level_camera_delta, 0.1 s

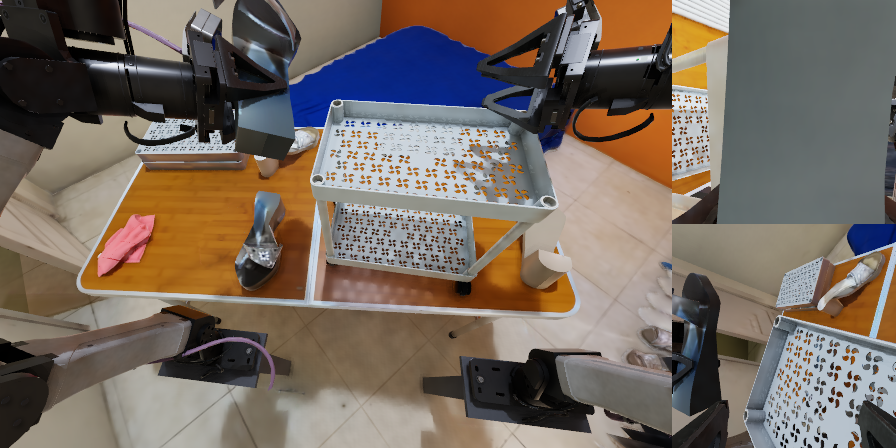R 190 218 329, -80 33 50, 49 84 24, 67. L -94 208 308, 85 39 36, 46 -88 -13, 44. Camera 620, -5 86 51, 100 5 0

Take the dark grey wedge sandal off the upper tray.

R465479505504488518499 L534449503513512481456
